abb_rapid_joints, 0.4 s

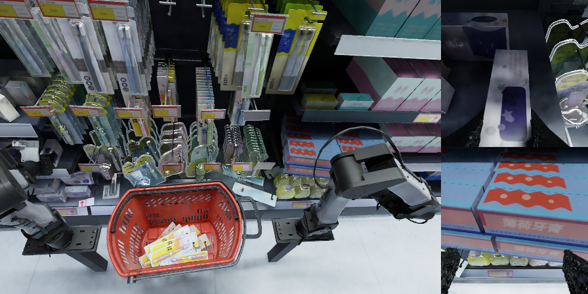R joints -94 79 47 -65 -62 -98, 137 -602 118, 89 -1 -46, -2 -100 -1, 93. L joints 41 75 14 24 33 24, 286 519 35, 87 1 -50, 0 -100 -2, 32. Camera -256 -6 804, 60 -12 -79, -7 -99 9
T_ROB_R: MoveAbsJ [-94.1,79.4,46.8,-64.7,-62.3,-97.7], vmax, fine, tool0;
T_ROB_R: g_MoveTo 93.5;
T_ROB_L: MoveAbsJ [40.6,75.2,14.3,23.7,33.3,24.0], vmax, fine, tool0;
T_ROB_L: g_MoveTo 31.9;

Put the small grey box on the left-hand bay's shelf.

T_ROB_R: g_MoveTo 94.0;
T_ROB_L: MoveAbsJ [39.8,77.3,14.3,27.9,31.3,22.6], vmax, fine, tool0;
T_ROB_L: g_MoveTo 70.7;
